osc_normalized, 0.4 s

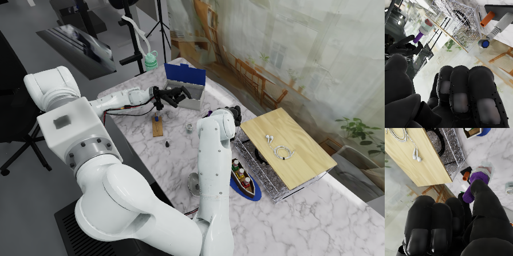R 464 -107 293, 1 21 -98, -95 -29 -7, 13, tips 8 -129 190, 20 -144 183, 11 -119 114, 15 -111 103, 21 -115 96. L 429 141 241, -3 -99 -10, 98 -4 17, 60, tips -48 119 204, -38 186 204, -11 118 119, -7 114 105, 2 117 92. Camera 42 -428 964, 37 47 -80, 79 -61 0

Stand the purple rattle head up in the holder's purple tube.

[-0.031, 0.118, -0.065, 0.423, 0.031, -0.021, 1.00, 0.000, 0.000, 0.000, 0.000, 0.000, 0.000, 0.000, 0.000, 0.000, 0.000, 0.000, 0.000, 0.000, 0.000, 0.000, 0.000, 0.000, 0.000, 0.000, 0.000, 0.000, -0.37, 0.000, 0.000, 0.000, 0.000, 0.000, 0.000, 0.000, 0.000, 0.000, 0.000, 0.000, 0.000, 0.000, 0.000, 0.000]
